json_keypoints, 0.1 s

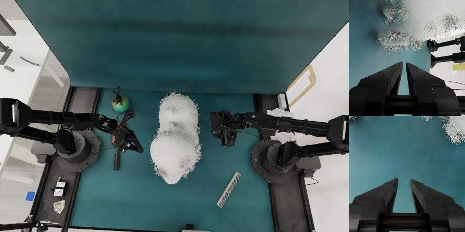R 88 -174 125, 5 44 -90, 99 10 11, 14. L -15 148 145, -39 -79 -46, -64 -13 76, 0. Camera -256 8 1010, 43 1 -90, 5 -100 2
{"right": {"points": [81.5, -226.2, 232.8, 71.5, -175.4, 123.2, 104.6, -171.9, 127.0]}, "left": {"points": [31.7, 243.2, 200.8, -21.7, 146.5, 152.8, -9.0, 149.1, 137.6]}}

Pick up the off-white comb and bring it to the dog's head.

{"right": {"points": [34.5, -249.4, 223.0, 13.8, -217.5, 107.1, 53.5, -201.8, 112.3]}, "left": {"points": [30.8, 243.2, 199.4, -23.8, 147.7, 150.6, -11.2, 150.3, 135.3]}}
